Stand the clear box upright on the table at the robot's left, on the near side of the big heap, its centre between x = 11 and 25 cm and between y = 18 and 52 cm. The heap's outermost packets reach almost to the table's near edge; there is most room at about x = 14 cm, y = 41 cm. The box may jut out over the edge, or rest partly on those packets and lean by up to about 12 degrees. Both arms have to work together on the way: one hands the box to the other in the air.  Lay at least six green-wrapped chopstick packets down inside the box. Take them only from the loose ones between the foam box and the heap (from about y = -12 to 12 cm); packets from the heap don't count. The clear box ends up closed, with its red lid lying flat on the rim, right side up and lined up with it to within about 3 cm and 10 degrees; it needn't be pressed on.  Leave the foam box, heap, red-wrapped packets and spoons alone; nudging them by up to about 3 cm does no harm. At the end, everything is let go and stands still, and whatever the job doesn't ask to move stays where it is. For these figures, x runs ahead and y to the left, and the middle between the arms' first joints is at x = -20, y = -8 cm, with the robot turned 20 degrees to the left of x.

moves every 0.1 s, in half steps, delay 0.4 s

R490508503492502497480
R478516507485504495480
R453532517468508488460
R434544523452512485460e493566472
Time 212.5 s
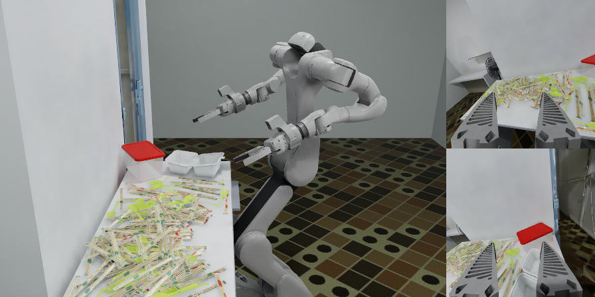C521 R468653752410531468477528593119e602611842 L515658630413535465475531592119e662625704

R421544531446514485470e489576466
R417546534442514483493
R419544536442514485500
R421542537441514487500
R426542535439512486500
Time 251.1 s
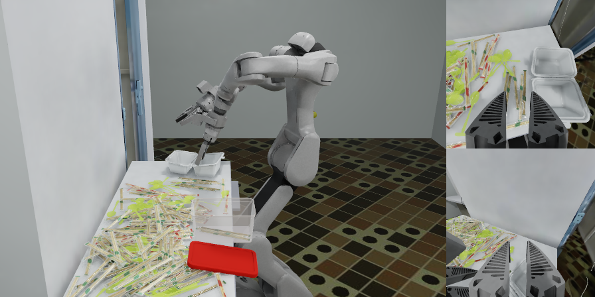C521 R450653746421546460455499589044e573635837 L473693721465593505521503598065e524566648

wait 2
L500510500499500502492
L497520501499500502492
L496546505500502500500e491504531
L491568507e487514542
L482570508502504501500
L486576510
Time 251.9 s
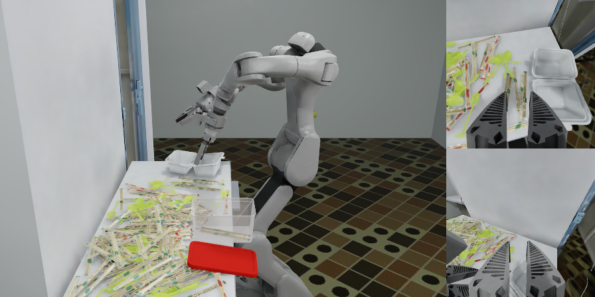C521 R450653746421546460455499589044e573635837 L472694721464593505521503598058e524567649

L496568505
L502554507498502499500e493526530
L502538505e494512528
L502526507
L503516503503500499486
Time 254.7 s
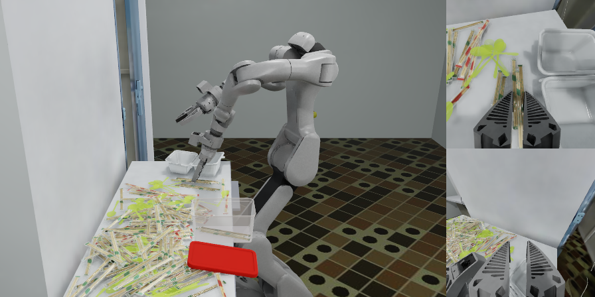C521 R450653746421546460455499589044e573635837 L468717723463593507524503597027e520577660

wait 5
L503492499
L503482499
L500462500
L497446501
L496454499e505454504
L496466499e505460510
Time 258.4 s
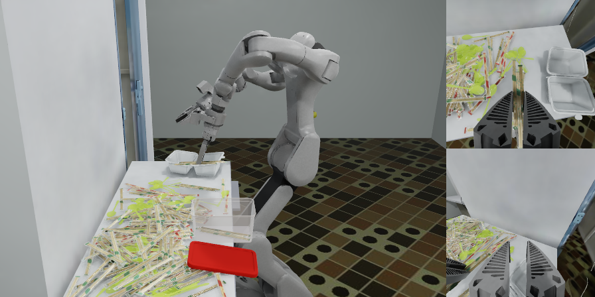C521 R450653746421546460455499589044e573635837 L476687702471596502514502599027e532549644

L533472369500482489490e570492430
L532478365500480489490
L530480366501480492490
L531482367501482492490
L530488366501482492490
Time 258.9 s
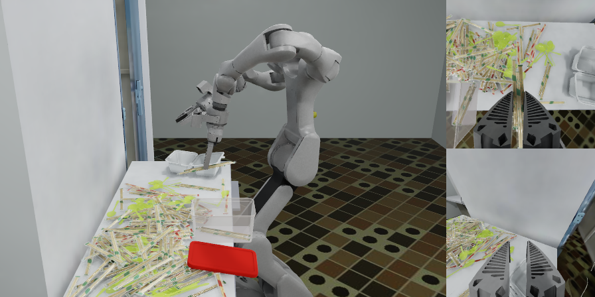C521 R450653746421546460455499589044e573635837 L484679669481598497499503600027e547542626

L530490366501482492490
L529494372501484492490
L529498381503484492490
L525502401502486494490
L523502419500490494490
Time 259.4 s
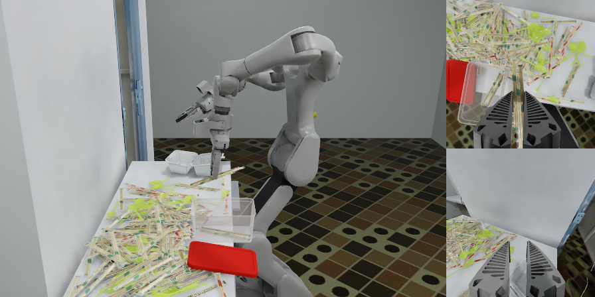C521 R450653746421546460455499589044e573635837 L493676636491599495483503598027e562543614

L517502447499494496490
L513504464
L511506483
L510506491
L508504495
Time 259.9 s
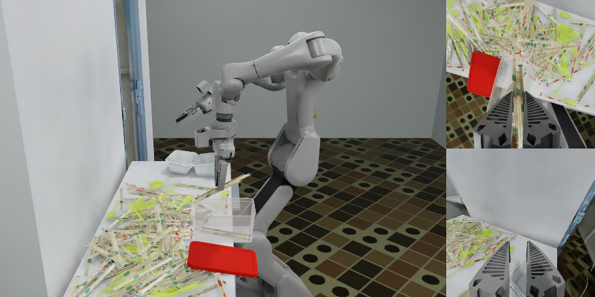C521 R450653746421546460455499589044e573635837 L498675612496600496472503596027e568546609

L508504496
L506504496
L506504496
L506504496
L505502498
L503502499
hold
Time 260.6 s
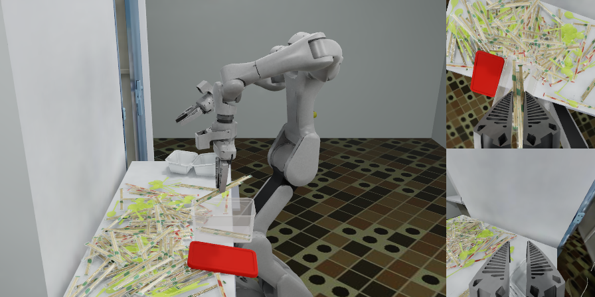C521 R450653746421546460455499589044e573635837 L499675609496600496471503596027e568546609

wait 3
L500508500500498500490
L501514498
L499532496
L500546494502496501490
L497560497
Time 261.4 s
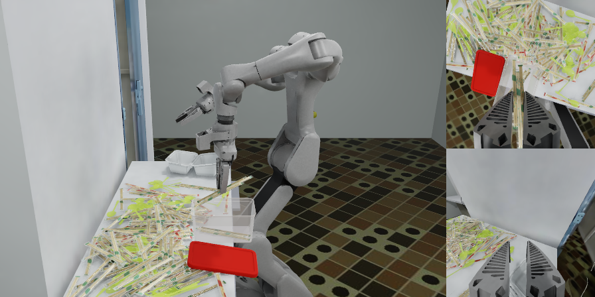C521 R450653746421546460455499589044e573635837 L500676609497600496471503596027e568547608

L492568497
L493572502
L493574502
L495564502
L497556501
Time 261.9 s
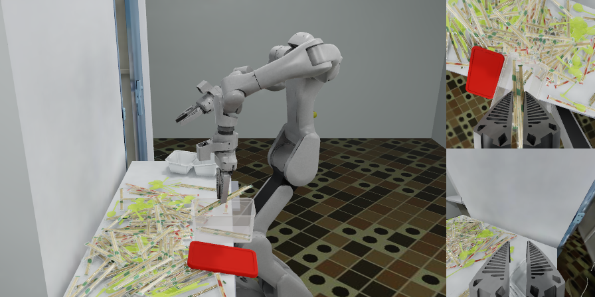C521 R450653746421546460455499589044e573635837 L500686607497600496470503595027e566552607

L496542501499500504490
L496534501e506526489
L497526503499500504490
L503526499499498504490
L500514500499498504514
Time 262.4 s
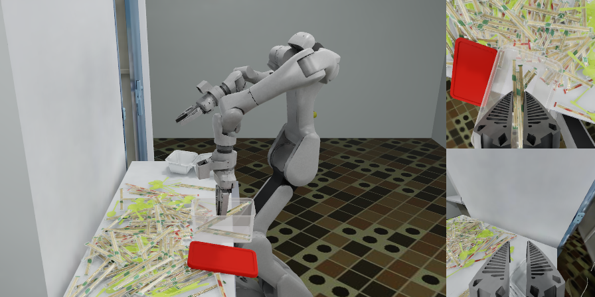C521 R450653746421546460455499589044e573635837 L499702607497600496469503595027e560559607

L500506500499498502512
L498502499500500500509
hold
L498486499
L498470499
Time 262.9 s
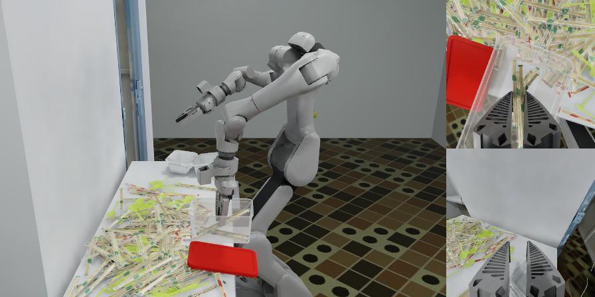C521 R450653746421546460455499589044e573635837 L499707608494600495469503595033e562563605

L500438500
L503412499500504500500
L514402497499518502500
L527404495499530502500e569470487
L527430497501526503500e558484487
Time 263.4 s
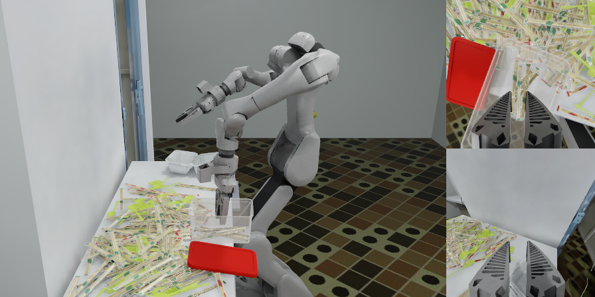C521 R450653746421546460455499589044e573635837 L499704608494600495469503595037e564562605

L522456497502520501500
L511478500500510500500
L500488500
L497496501
hold
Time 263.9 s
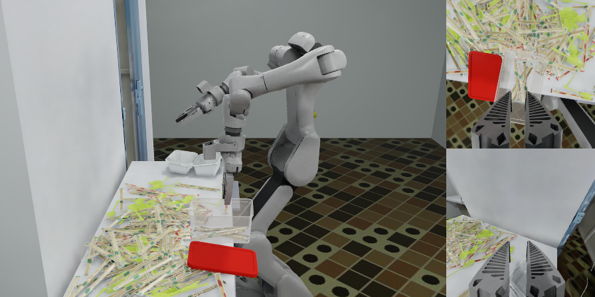C521 R450653746421546460455499589044e573635837 L504684606493600496487503599037e575555603

hold
L494496494507498505500
L488496487513496511500
L478498467526490522500
L470498453538484529500
L474500442545478534500e563546485
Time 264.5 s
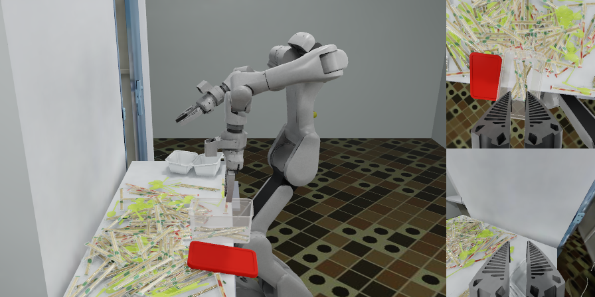C521 R450653746421546460455499589044e573635837 L505682606493600497490502599037e578555602

L476502438548476537500
L470492430549472541500
L482496425550470539500
L504508425547470534500
L516514427546468532500
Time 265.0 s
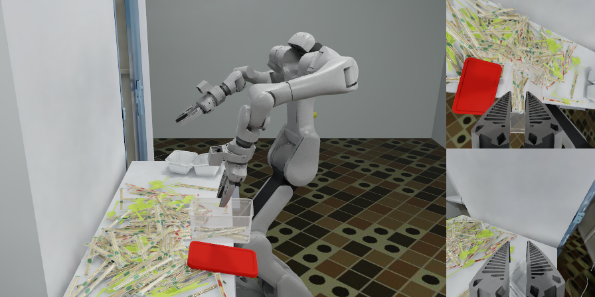C521 R450653746421546460455499589044e573635837 L498682597469592523483471594037e589563598

L534518431544466531500
L550526433540464530500
L573532439537462528500
L590538446535460526500
L611538451532458524500
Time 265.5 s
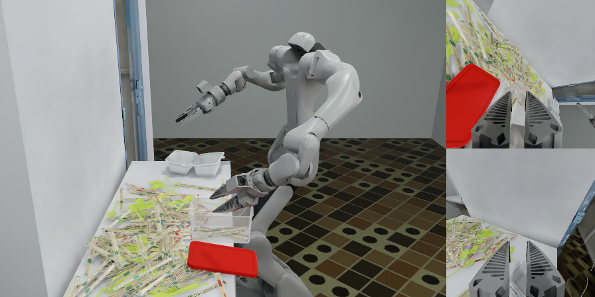C521 R450653746421546460455499589044e573635837 L494678582431557545480426564037e589577597

L638546454527450518500
L617546472519466511500e606556519
L572540494508494503500e570560523
L582544498512486509500e584572533
L624562492519468513500e615582546
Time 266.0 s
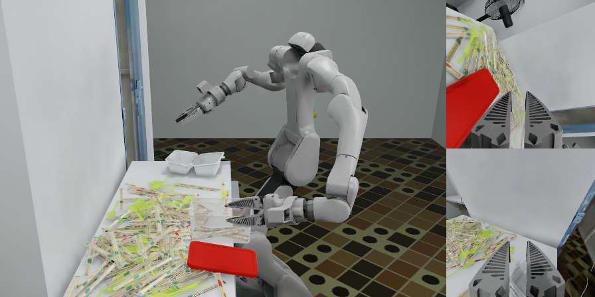C521 R450653746421546460455499589044e573635837 L507678567406520527489406532037e591597597

L641592498524448511500e636560547
L652612498526430510500e648544550
L648640507529412502500e654534552
L643662516531400496500e659542560
L639676521533394491500e661558573
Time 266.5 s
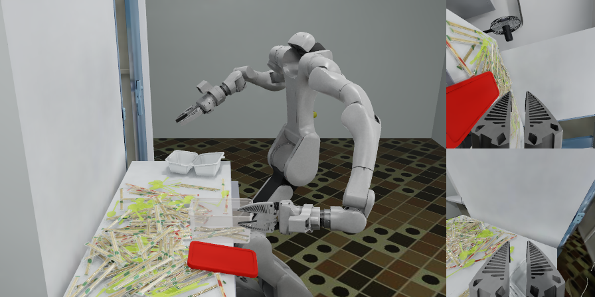C521 R450653746421546460455499589044e573635837 L514679565402509517496403524037e605606601

L635680526533396484500e653580590
L615642529527424484500e617572583
L568580525515458493500e568554563
L523528508505484498500
L508508501
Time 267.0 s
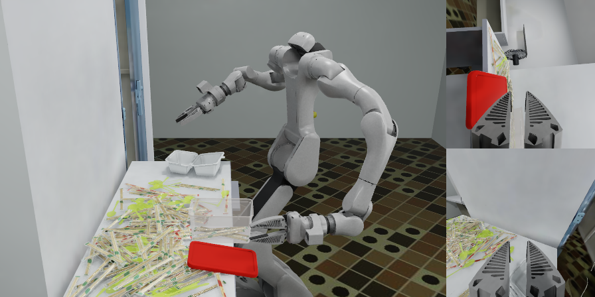C521 R450653746421546460455499589044e573635837 L526699568405503469495400507037e624616609

L503500499
hold
hold
hold
hold
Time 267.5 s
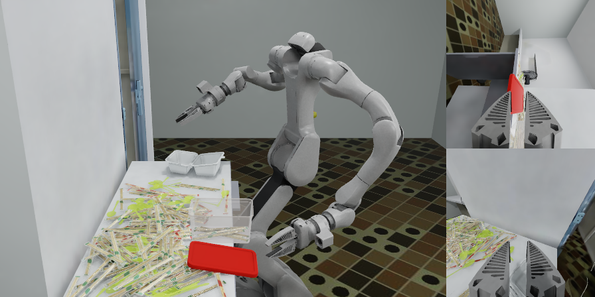C521 R450653746421546460455499589044e573635837 L537714572417511446490401495037e638626620

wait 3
L493512495498502506500
L484524490496504511500
L469534480495504519500
L458540474493506525500e415606546
L455524473495504519495e419582536
L460518477500500513495
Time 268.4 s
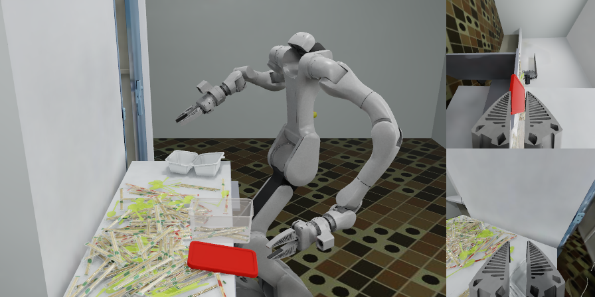C521 R450653746421546460455499589044e573635837 L538717572416510446491401496037e636629621

L463504480502500507494
L466494481
L480494491
L491498497
L496500501499500502472e503508510
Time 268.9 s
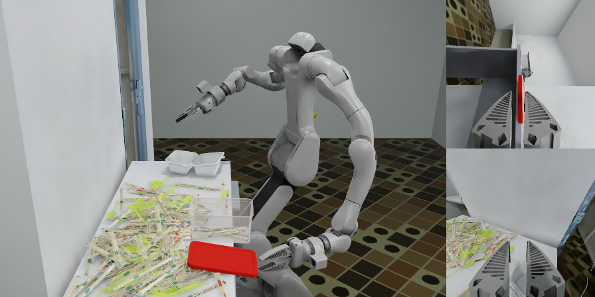C521 R450653746421546460455499589044e573635837 L530724567414497449503400500031e622645628

L496498501499500502472e505508510
L501506504502500501489
L501506504503502499489
L500492500501500498489
L500480500
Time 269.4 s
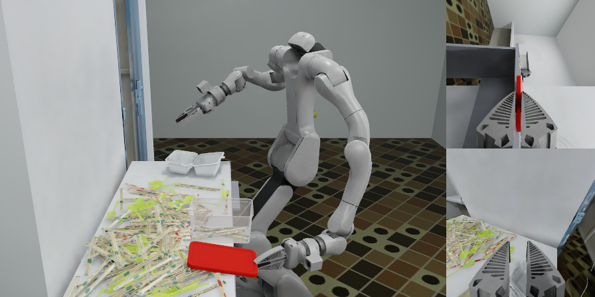C521 R450653746421546460455499589044e573635837 L526723565414495449505400501012e619647628

L504456495
L505434491
L505418485e577448492
L506410479e575442493
L507408488500504494490
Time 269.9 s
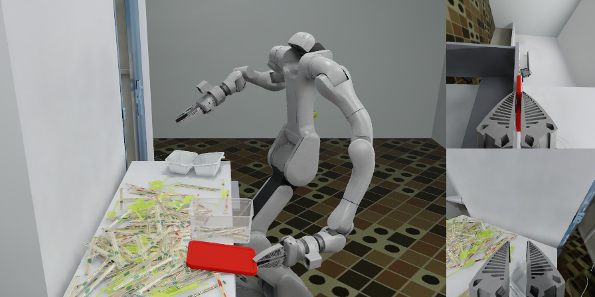C521 R450653746421546460455499589044e573635837 L526720565414497449504400499012e624644627

L507406492500506489490
L506406502497506484490
L505410508499506480490e566396494
L508432526500506483490e559418507
L515454540498506487490
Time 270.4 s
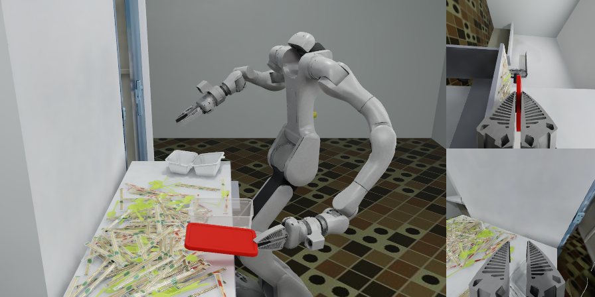C521 R450653746421546460455499589044e573635837 L526698560414498450503400499011e640629624

L516476555497504490490
L516488572
L517498587e538512542
L516502595e539524550
L517502593
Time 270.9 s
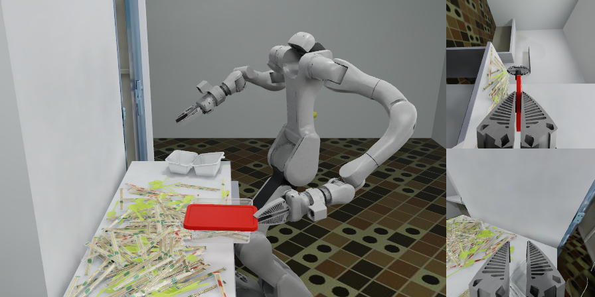C521 R450653746421546460455499589044e573635837 L526680566412509454490400499011e653609623

L516500591
L513496581
L511496570e522526546
L507492545e519520541
L505492521
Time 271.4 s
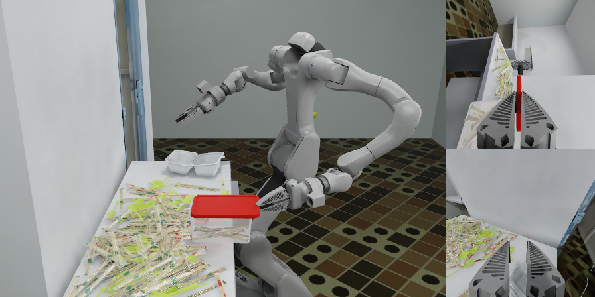C521 R450653746421546460455499589044e573635837 L530683592411511455488401499011e661611631

L501488504
L498486495
L497486490
L497488490
L497488490
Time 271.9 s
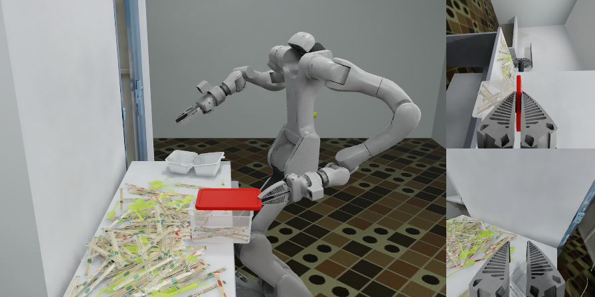C521 R450653746421546460455499589044e573635837 L532685607412511454488401499011e664616639

L498492495
L499496496
hold
hold
hold
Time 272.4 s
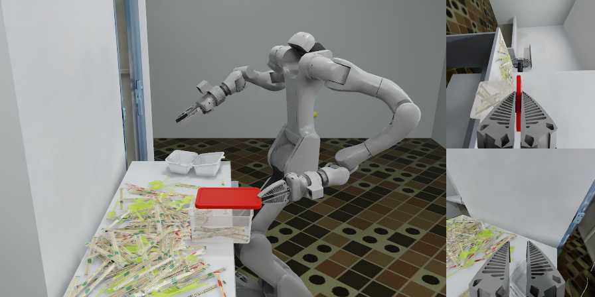C521 R450653746421546460455499589044e573635837 L532684607412510454489401500011e664616639

hold
L498510499
L496522499
L494534500
L490538498499500502490
L490530498
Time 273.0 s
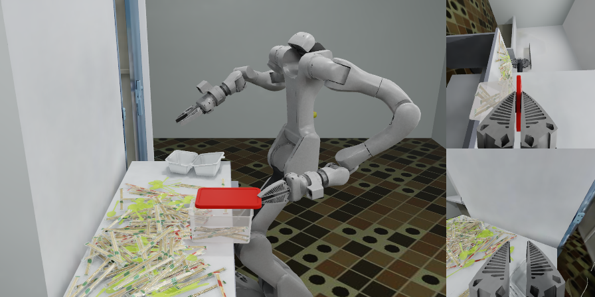C521 R450653746421546460455499589044e573635837 L532684606412510454489401501011e664617639

L489520500
L492510504499500502525
L497504503499500502525
L499500502500500500520
L501502504
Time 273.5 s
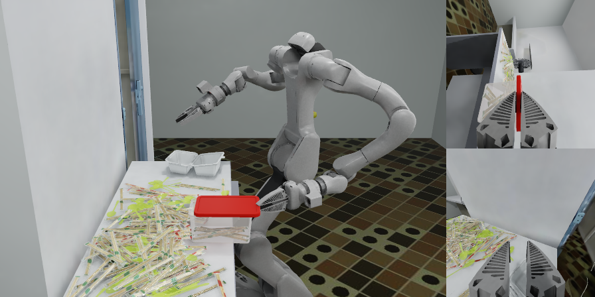C521 R450653746421546460455499589044e573635837 L531691605412509453489401501011e661622640

L509502510
L520502514
L536496519
L545490523
L545472516501500498527
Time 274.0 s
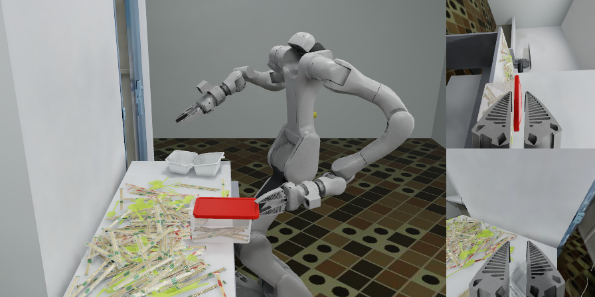C521 R450653746421546460455499589044e573635837 L530692605412508453490401502035e661623640

L541456511501502498527e538446518
L531464509501502498523e530456517
L524482511503500499511
L511492506503500499506
L503498503
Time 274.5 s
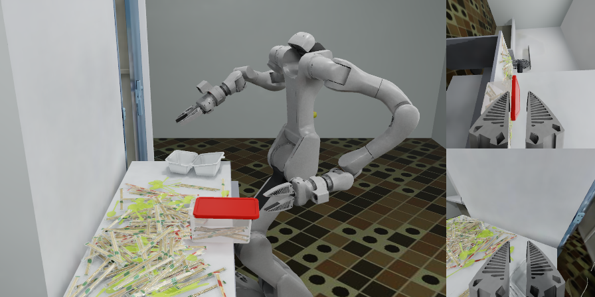C521 R450653746421546460455499589044e573635837 L538687608412507453490401503053e665618642

hold
hold
hold
hold
hold
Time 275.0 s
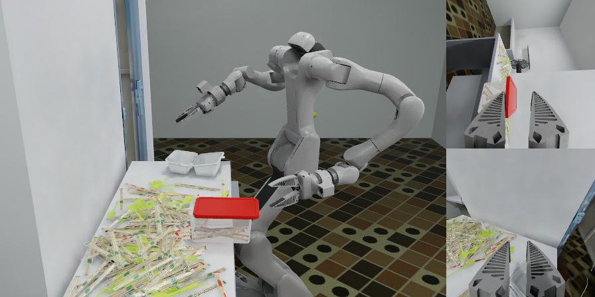C521 R450653746421546460455499589044e573635837 L542683609412508453490401502070e669611644

hold
hold
hold
hold
hold
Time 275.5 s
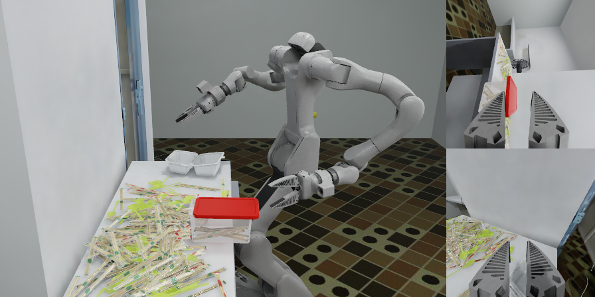C521 R450653746421546460455499589044e573635837 L542683609412508454490401502070e669611644

hold
hold
hold
hold
hold
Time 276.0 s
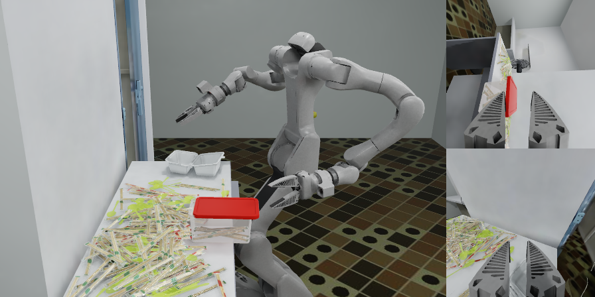C521 R450653746421546460455499589044e573635837 L542683609412509454490401502070e669611644

done
